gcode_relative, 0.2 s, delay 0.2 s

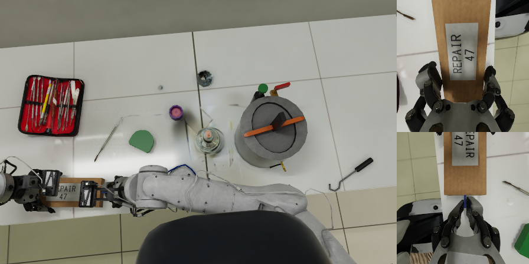R 283 269 23, 7 66 -75, 99 -10 0, 5. L 301 428 24, -5 -47 -88, -99 10 0, 98. Camera 188 6 993, 26 -3 -97, -10 -100 0

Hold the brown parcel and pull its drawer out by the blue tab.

T1 G91 G1 X-3.3 Y-29.0 Z0.5 A0.0 B0.0 C0.0 S0.0
T2 G91 G1 X2.9 Y26.0 Z-0.6 A0.0 B0.0 C0.0 S89.6
